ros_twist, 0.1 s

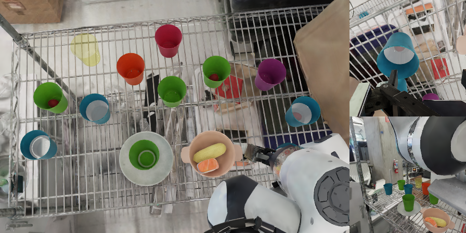R 610 -244 126, 27 -10 -96, 37 93 0, 89. Camera 531 -2 855, 25 -2 -97, -8 -100 0

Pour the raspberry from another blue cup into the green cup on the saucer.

twist: {linear: {x: -0.003, y: -0.036, z: 0.000}, angular: {x: 0.00, y: -0.03, z: -0.06}}
gripper: {position: 0.089}
